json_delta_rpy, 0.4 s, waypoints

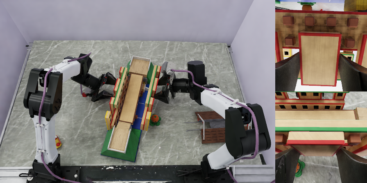R 327 -102 149, 25 91 -32, 97 -25 3, 63. L 344 63 111, -19 -82 -54, 97 -23 0, 64. Camera -189 9 974, 52 -4 -85, -2 -100 3

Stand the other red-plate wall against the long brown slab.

{"right": {"position": {"x": -0.5, "y": 0.9, "z": 4.2}, "rotation": {"roll": 0.2, "pitch": -0.6, "yaw": 0.4}, "grip": 0.26}, "left": {"position": {"x": -0.1, "y": -0.1, "z": 0.1}, "rotation": {"roll": -0.1, "pitch": 0.0, "yaw": 0.0}, "grip": 0.27}}
